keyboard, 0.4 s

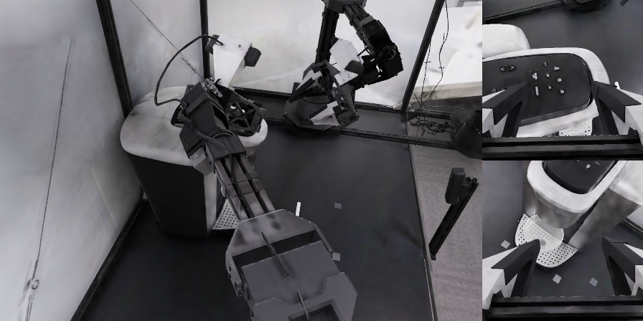R 137 476 695, -86 50 -11, -29 -31 91, 60. L -12 443 631, 25 61 75, 91 11 -40, 60. Camera 800, 0 67 74, 100 0 0

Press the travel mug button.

L> a6 r1 s16
